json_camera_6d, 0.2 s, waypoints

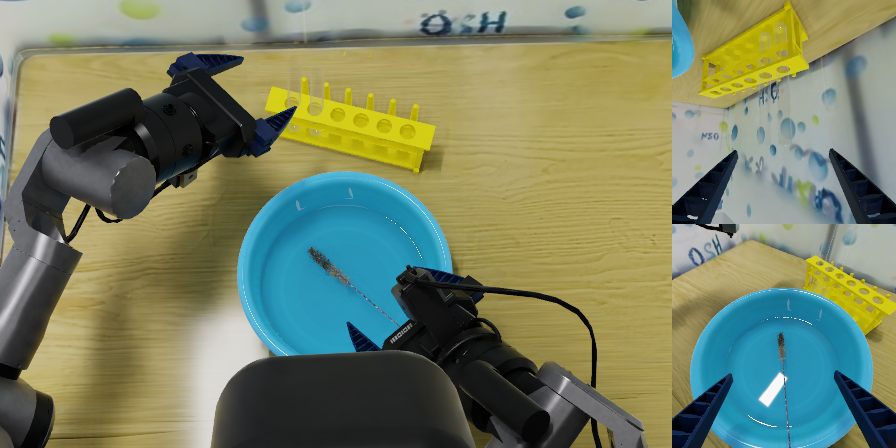R 62 93 1185, -51 -37 77, 76 -61 21, 100. L -89 -166 1207, 57 -37 73, -71 -67 21, 89. Camera 1295, 0 -32 -95
{"right": {"position": [0.062, 0.093, 1.185], "rotation": [-0.399, -0.694, -0.599, 0.761, -0.615, 0.206], "gripper": 0.100}, "left": {"position": [-0.089, -0.166, 1.207], "rotation": [-0.412, 0.637, 0.651, -0.709, -0.673, 0.210], "gripper": 0.089}}

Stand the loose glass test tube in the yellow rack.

{"done": true}
